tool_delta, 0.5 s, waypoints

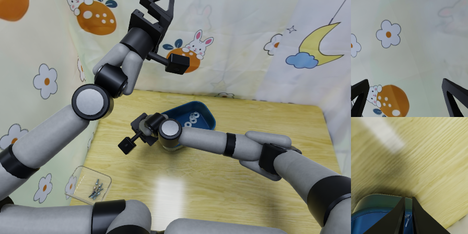R -110 724 374, -18 97 18, -69 -26 67, 8. L -27 283 449, 46 -8 88, -32 91 25, 89. Camera 830, 0 84 54, 100 0 0

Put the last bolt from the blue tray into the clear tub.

R368500505505491523499 L500500500500500500499
